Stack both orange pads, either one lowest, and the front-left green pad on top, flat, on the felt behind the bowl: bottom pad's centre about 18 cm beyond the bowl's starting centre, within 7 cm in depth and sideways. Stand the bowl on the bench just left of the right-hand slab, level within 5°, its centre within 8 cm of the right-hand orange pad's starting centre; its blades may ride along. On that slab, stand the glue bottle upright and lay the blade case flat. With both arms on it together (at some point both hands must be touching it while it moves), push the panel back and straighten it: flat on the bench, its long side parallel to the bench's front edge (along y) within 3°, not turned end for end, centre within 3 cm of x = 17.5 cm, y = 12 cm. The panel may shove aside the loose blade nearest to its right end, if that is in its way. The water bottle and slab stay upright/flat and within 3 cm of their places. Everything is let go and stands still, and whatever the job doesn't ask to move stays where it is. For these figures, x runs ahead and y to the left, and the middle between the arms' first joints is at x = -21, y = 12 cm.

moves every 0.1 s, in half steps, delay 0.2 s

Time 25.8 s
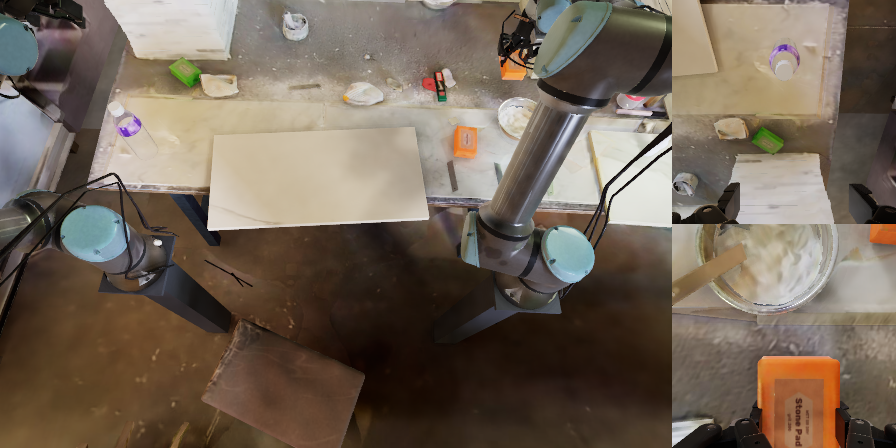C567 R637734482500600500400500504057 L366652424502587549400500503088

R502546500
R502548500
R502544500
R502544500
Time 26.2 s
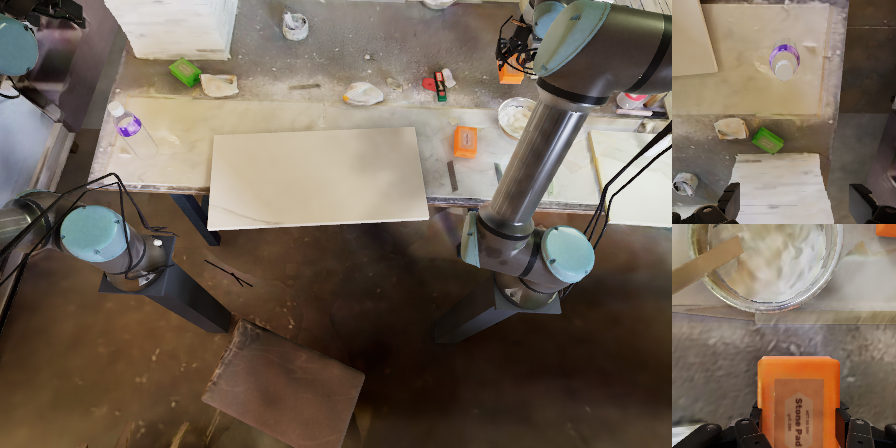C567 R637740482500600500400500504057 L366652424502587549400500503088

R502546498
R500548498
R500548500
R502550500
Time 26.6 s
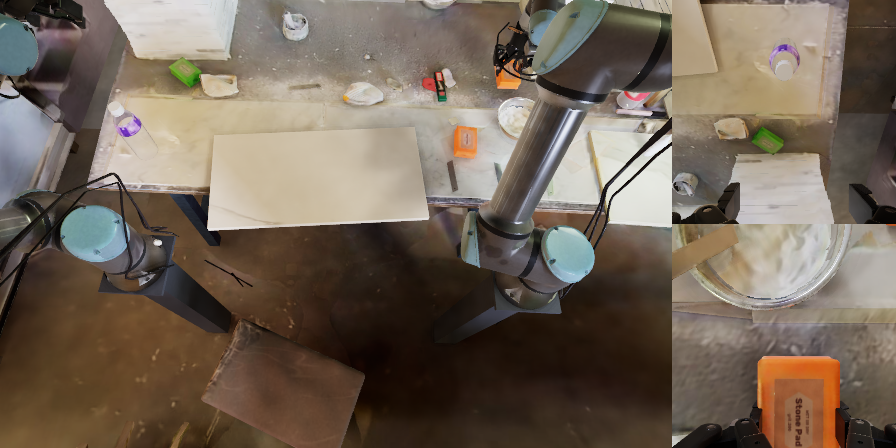C567 R637745482500600500400500504057 L366652424502587549400500503088

R502550500
R502544500
R502540500
R502534500
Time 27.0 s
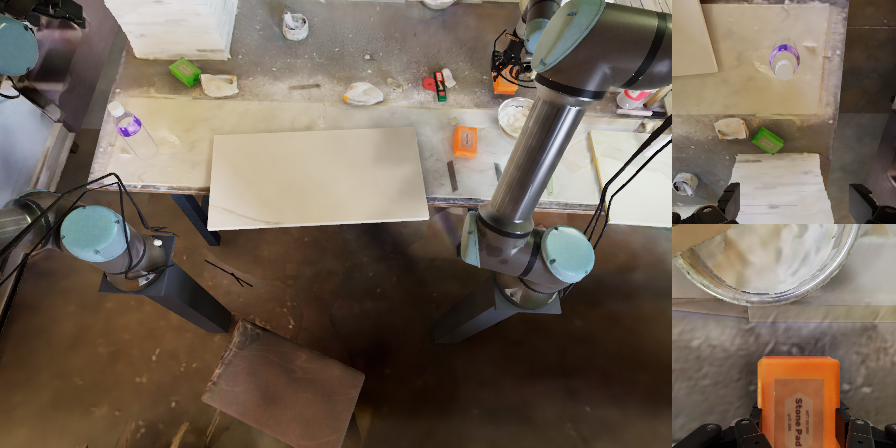C567 R637751482500600500400500504057 L366652424502587549400500503088

R502528500
R502524500
R500518500
R500514500
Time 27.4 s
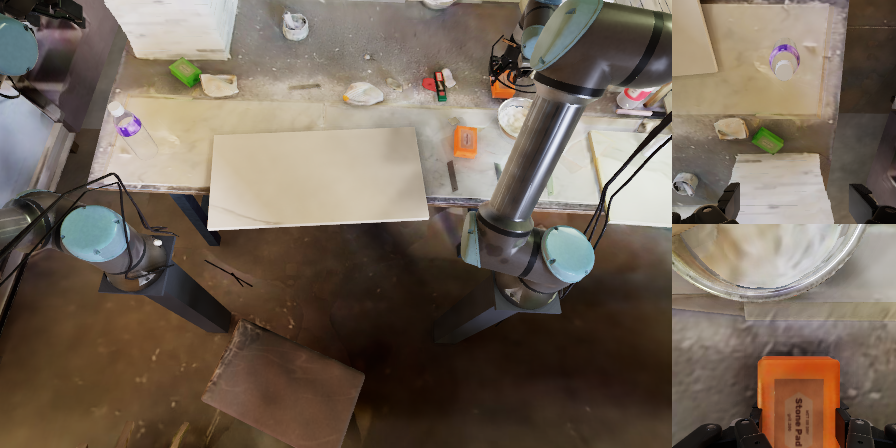C567 R637754482500600500400500504057 L366652424502587549400500503088

R500510500
R502506500
R502504500500500500520
R502502500500500500520
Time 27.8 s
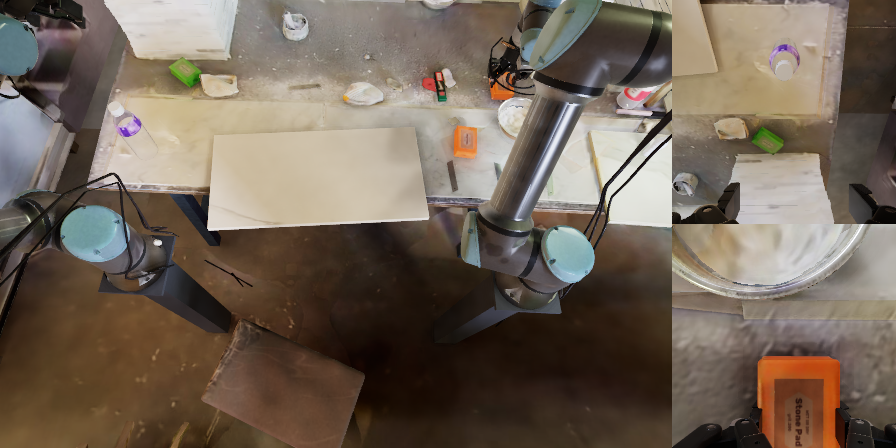C567 R637756482500600500400500504057 L366652424502587549400500503088

R500500498500500500520
R500500498500500500520
R500488498500500500520
R500474500500500500506
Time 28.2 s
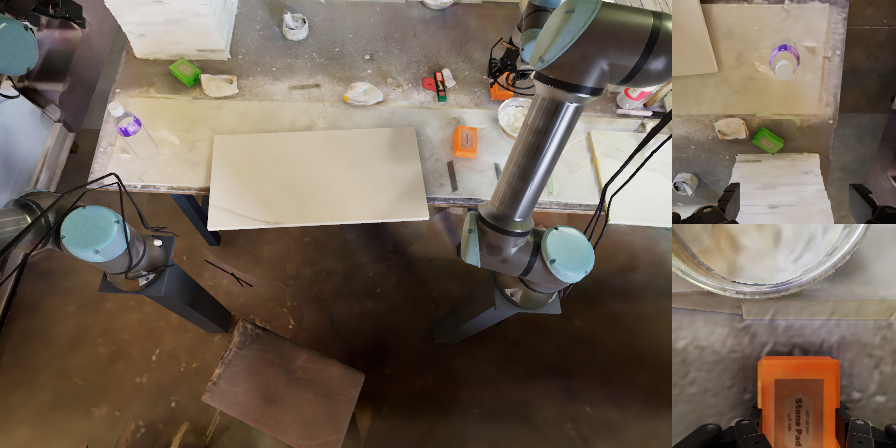C567 R637756482500600500400500504070 L366652424502587549400500503088

R500462500
R500462502
R502456504500500500460
R502454504500500500460
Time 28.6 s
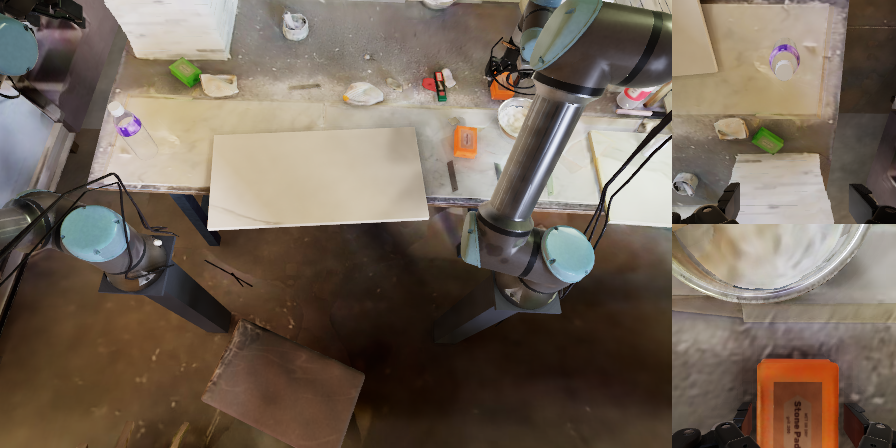C567 R637754482500600499400500504077 L366652424502587549400500503088

R502450504500500500460
R500446504
R500452502502498500463
R500462502502498500477
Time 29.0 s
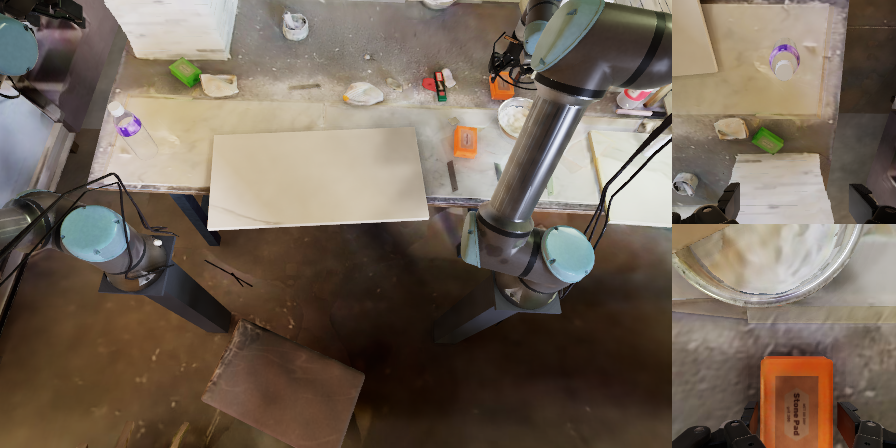C567 R637749482500600499400500504047 L366652424502587549400500503088

R500474502502500500491
R500482502502500500495
R500488502
R500490504
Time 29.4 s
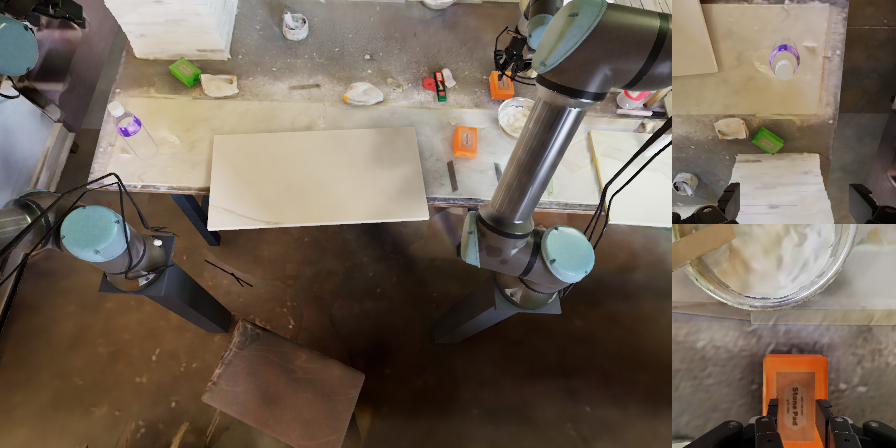C567 R637746482500600499400500503031 L366652424502587549400500503088

R500492502
R500494502
R500494502
hold
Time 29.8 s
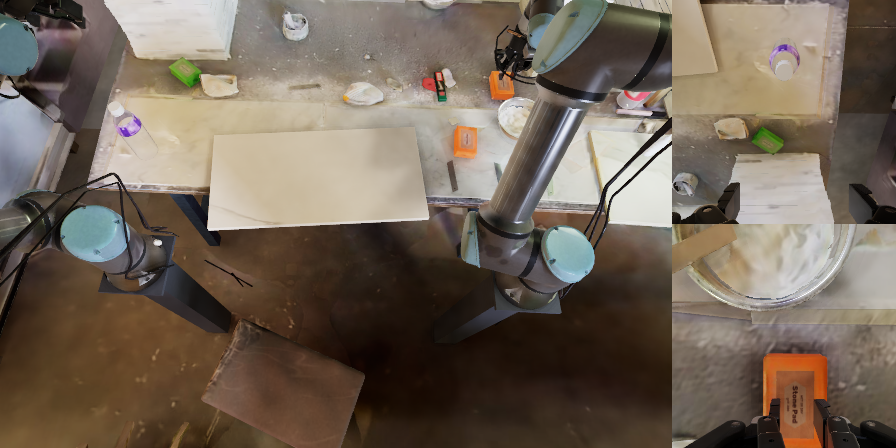C567 R637745482500600500400500503031 L366652424502587549400500503088

hold
hold
R491498483496502494500
R468486438490508479500
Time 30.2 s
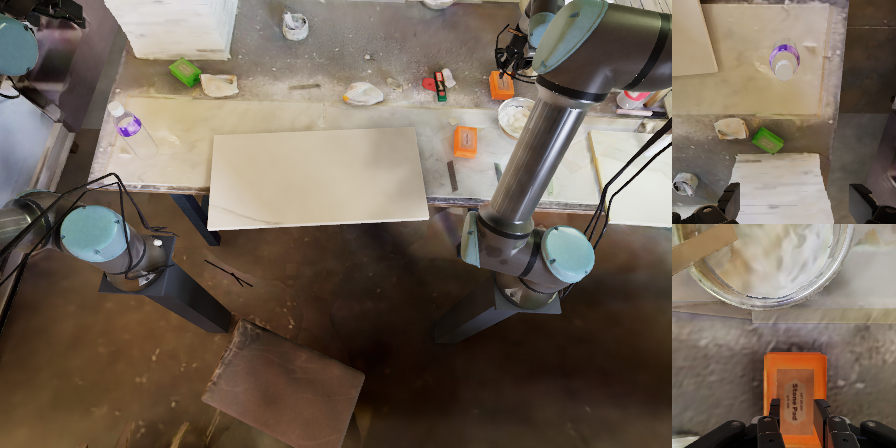C567 R637745482500600500400500504031 L366652424502587549400500503088

R443468380483516457500
R425448323481522435500
R425426289486524419500
R435416288494522416500
R454424325501516428500
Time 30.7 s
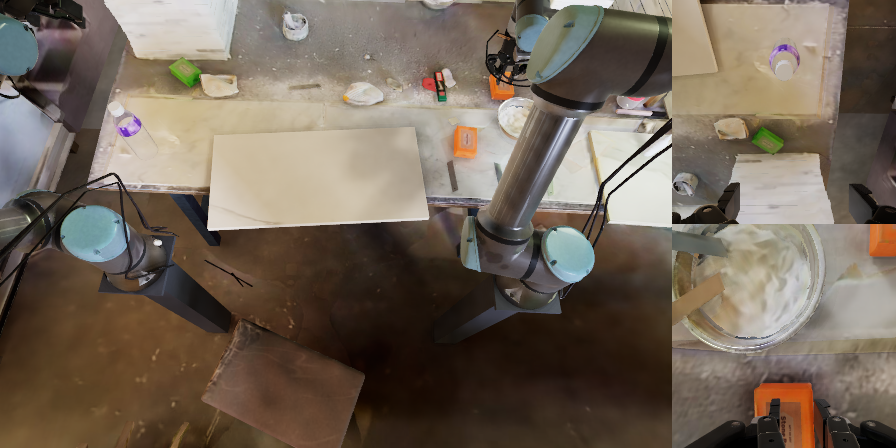C567 R630740467519598492402519510031 L366652424502587549400500503088

R473446378504510450500
R487466427504504468500
R493484460503502484500
R497494480499500492500
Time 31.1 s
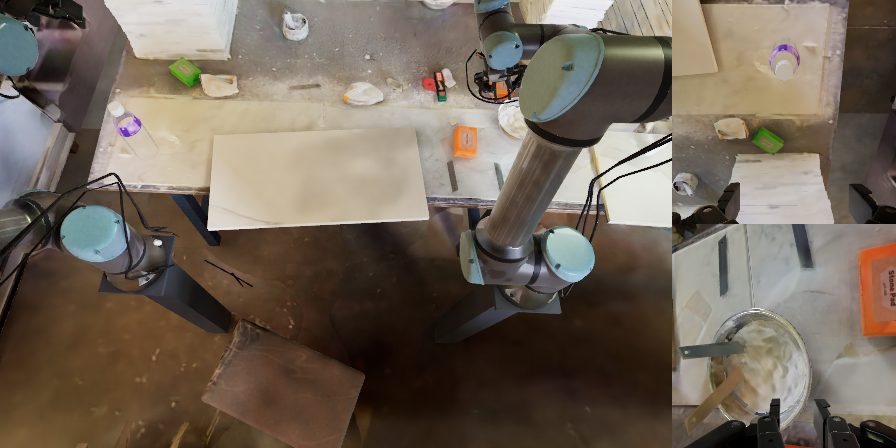C567 R625731448544589490412545516031 L366652424502587549400500503088

R497498490
R500502494
R500502496
hold
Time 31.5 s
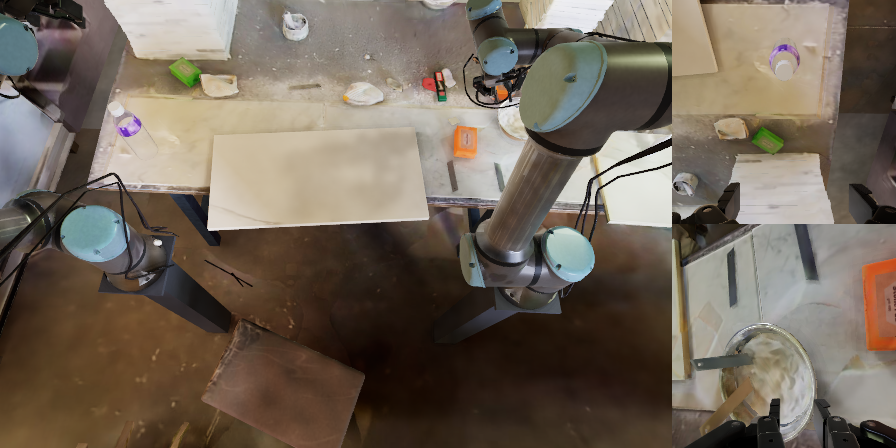C567 R625730445547588491414548517031 L366652424502587549400500503088

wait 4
R496512502
R494524504
R494530504
R494538504
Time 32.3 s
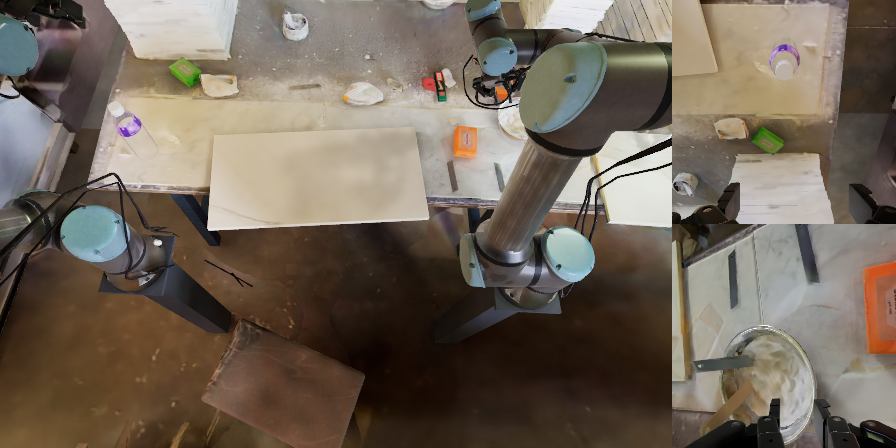C567 R625731445548587490414549516031 L366652424502587549400500503088

R496542502
R498536502
R502538500
R506538500
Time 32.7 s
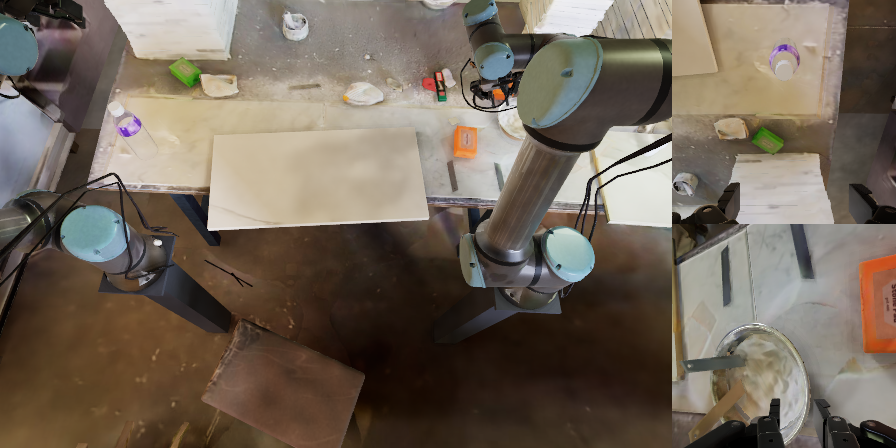C567 R624736446547587490414548516031 L366652424502587549400500503088

R512540497
R518542497
R522542496
R522542496
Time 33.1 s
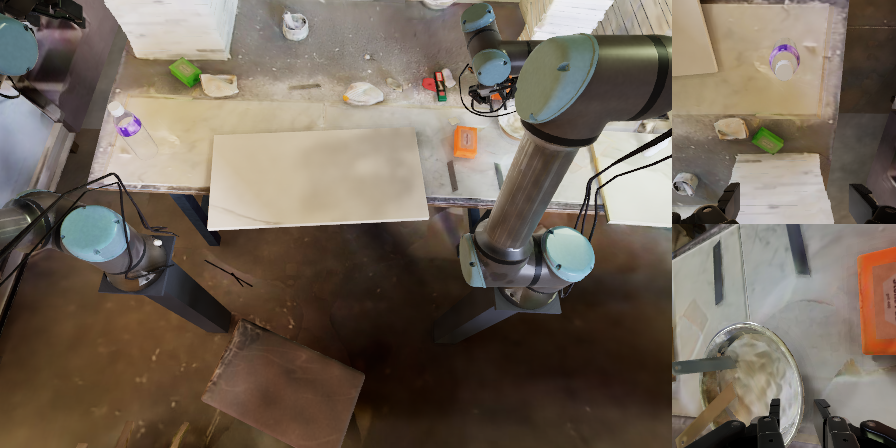C567 R625740445547588490414548516031 L366652424502587549400500503088

R522540496
R520534497
R518532497
R516528497
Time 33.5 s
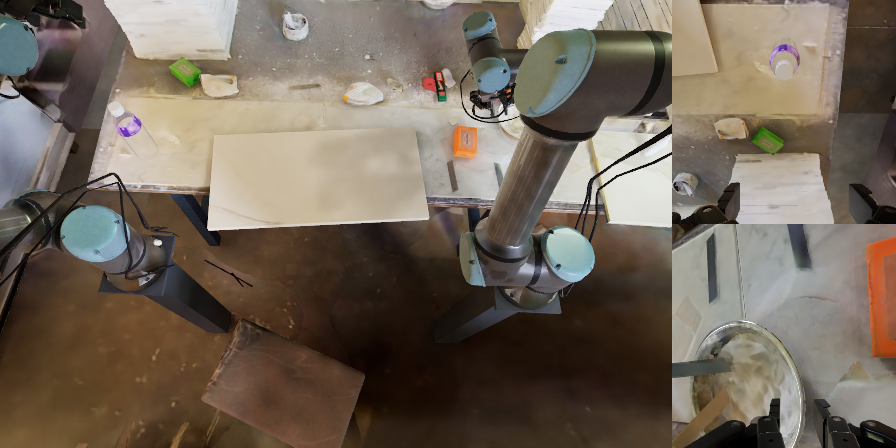C567 R628745445547588490414548516031 L366652424502587549400500503088

R514524497
R512520499
R510518499
R508512499500500500468
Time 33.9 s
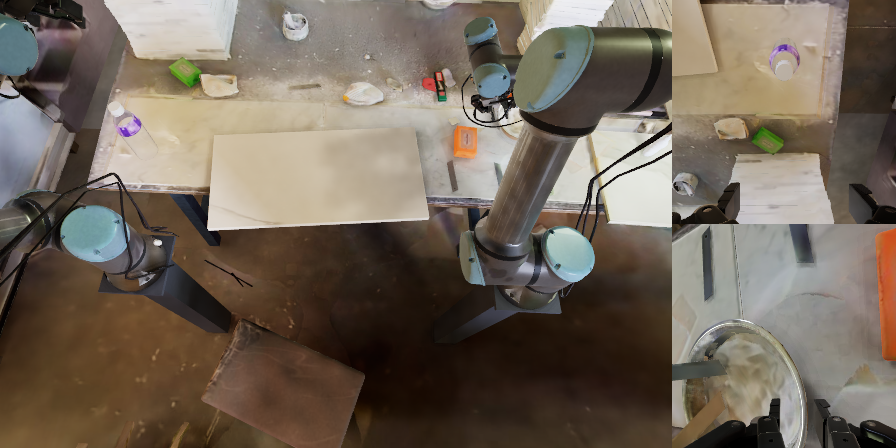C567 R629748445547588490414548516031 L366652424502587549400500503088

R506508500500500500468
R504504500500500500468
R504504500
R502502500502500500477
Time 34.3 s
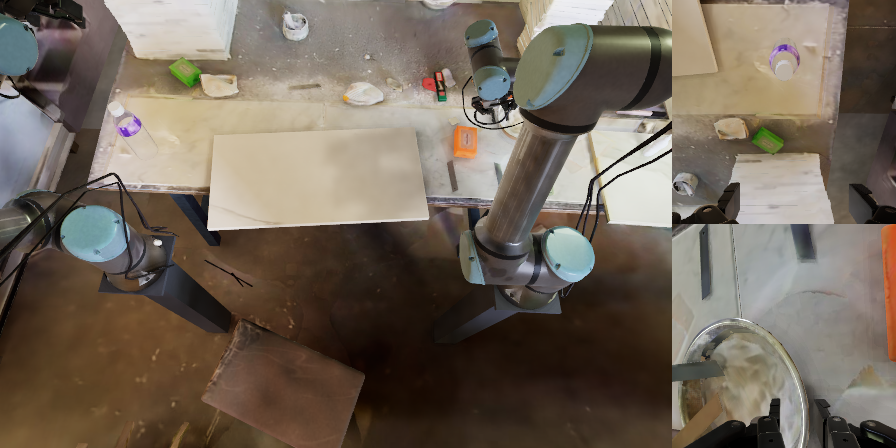C567 R630749445547588490414548516023 L366652424502587549400500503088

R502502500502500500491
R500500500502500500493
R500500500500500500493
R500500500500500500493
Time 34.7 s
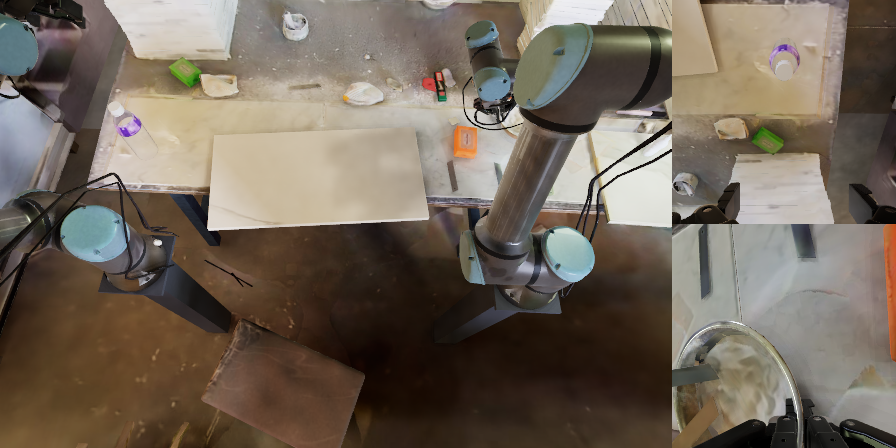C567 R630749445547588491414548516007 L366652424502587549400500503088

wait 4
R500486500
R500474500
R500464500
R500454502
R500460502
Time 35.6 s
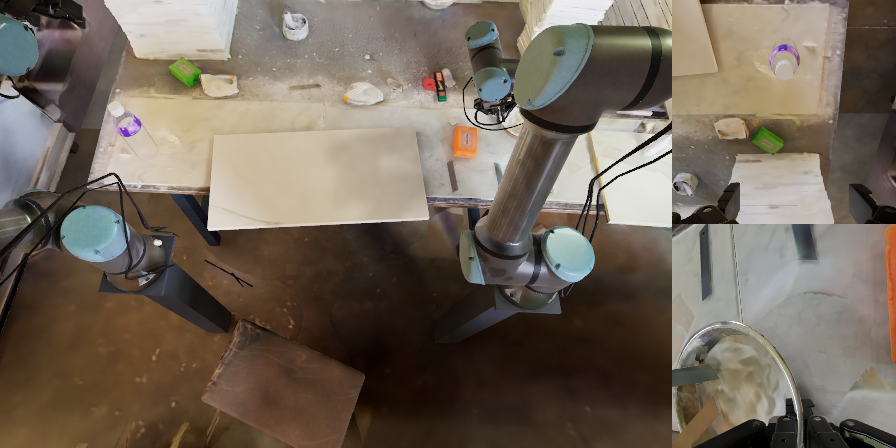C567 R630748444547588490414548516007 L366652424502587549400500503088

R500470502
R500480504
R500486504
R500492504
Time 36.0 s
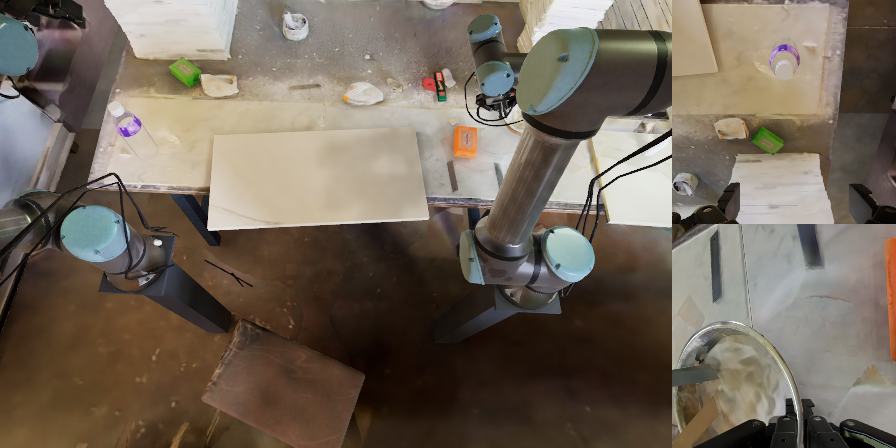C567 R630744444547588490414548516007 L366652424502587549400500503088

R500494504
hold
hold
hold
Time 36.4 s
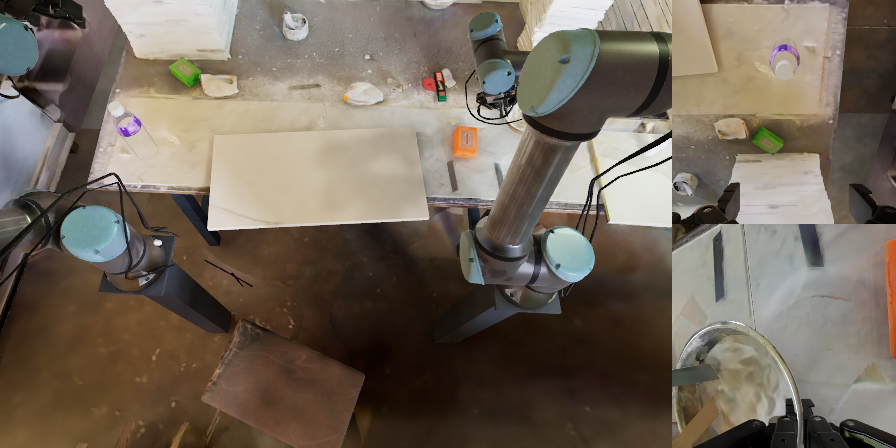C567 R630743445547588491414548516007 L366652424502587549400500503088

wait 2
R525502486500506500493
R589502450500516500493
R661504398500530500493
R714508345500542500493
R681506363500536500493
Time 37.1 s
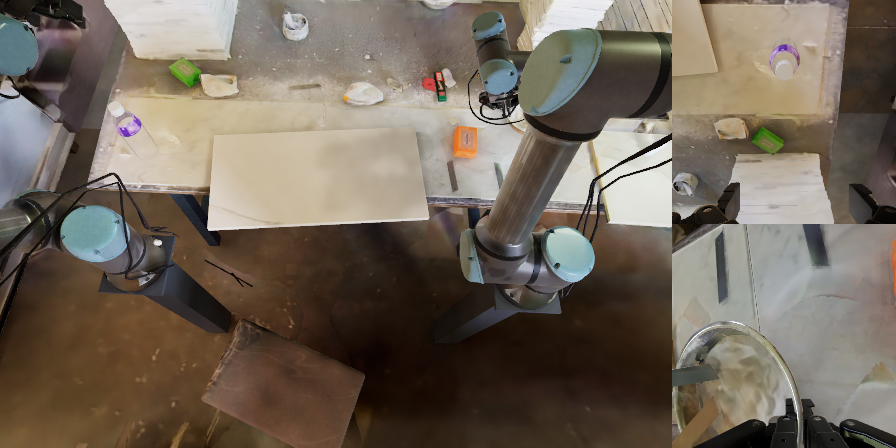C567 R639743440547588488415548521007 L366652424502587549400500503088

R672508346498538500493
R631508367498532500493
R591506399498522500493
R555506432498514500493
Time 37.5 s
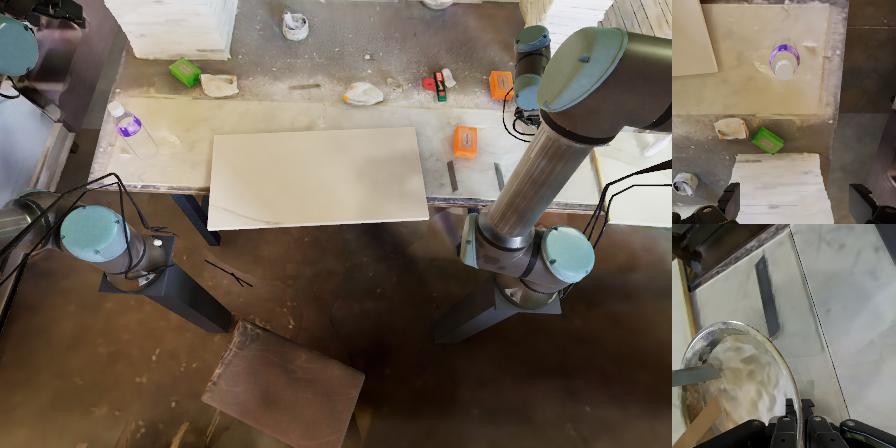C567 R661744423544588481419548534004 L366652424502587549400500503088

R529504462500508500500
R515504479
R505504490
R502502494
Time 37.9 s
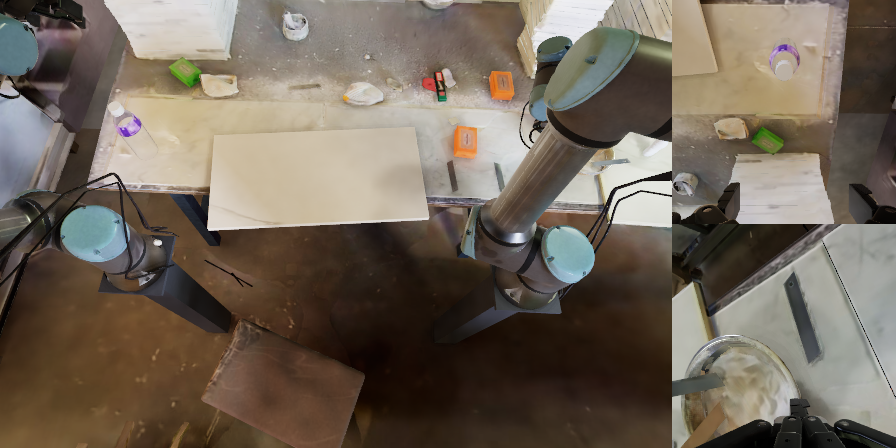C567 R666744417543588479421548538000 L366652424502587549400500503088

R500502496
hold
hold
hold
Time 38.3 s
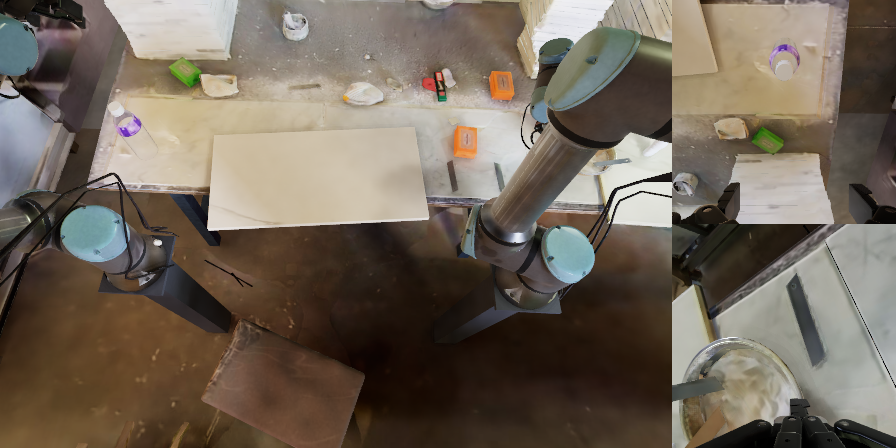C567 R666744416543588479421548538000 L366652424502587549400500503088

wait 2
R498496502
R496492502
R496488502
R494482504
R494476506500500500516
R492472507500500500516
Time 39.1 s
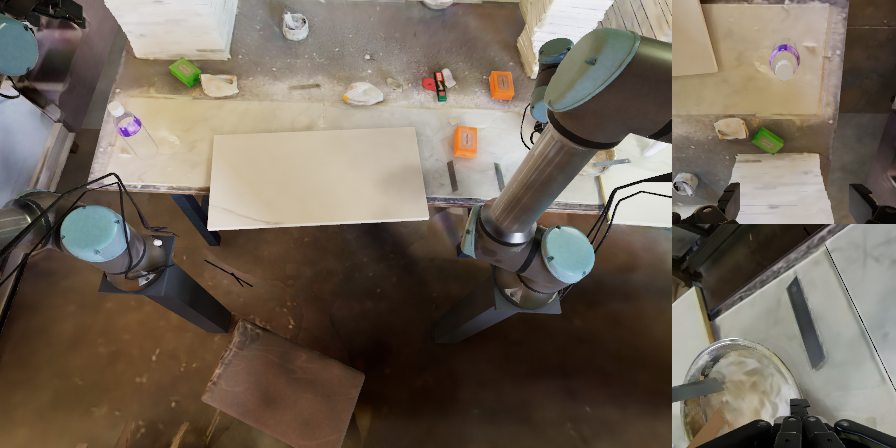C567 R666744416543588479421548538000 L366652424502587549400500503088

R492466507500500500532
R491464509500500500532
R492470507500500500524
R494478506500500500515
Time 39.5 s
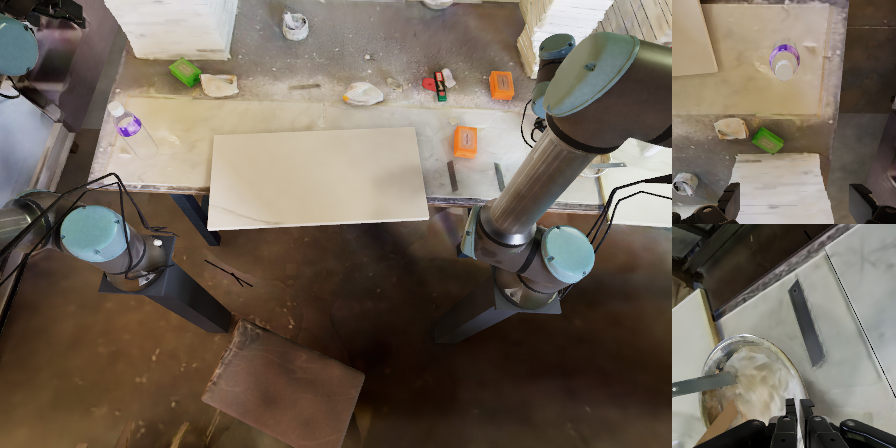C567 R665740416543588478421548538016 L366652424502587549400500503088

R496486504502500500508
R498492504
R500496502
hold
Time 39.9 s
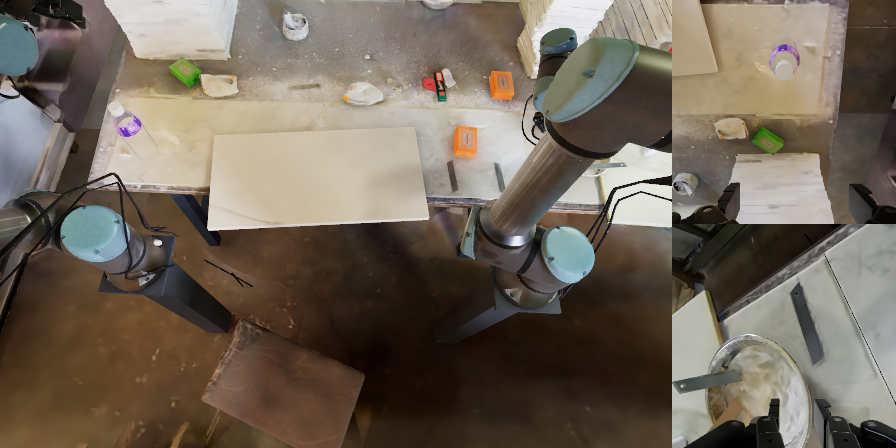C567 R664738417543588478421548538031 L366652424502587549400500503088

hold
hold
hold
hold
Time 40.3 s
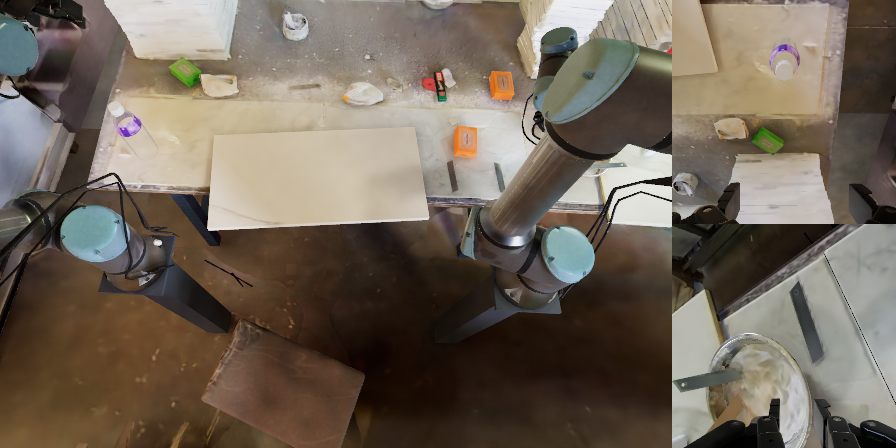C567 R664738417543588479421548538031 L366652424502587549400500503088

R496512504498494500500
R493522509498490500500
R495530508498486500500
R496534506498482498500
R504536502500486498500
R510538497500490500500
